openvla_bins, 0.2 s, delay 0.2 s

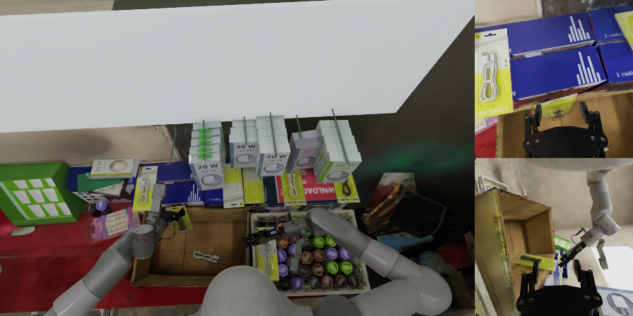R 40 301 931, -95 30 7, -22 -52 -83, 60. L -256 207 1024, 9 -17 98, 100 5 -8, 67. Camera 1237, -2 -49 -87

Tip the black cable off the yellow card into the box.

128 128 128 128 128 128 218 128 134 134 123 123 123 247
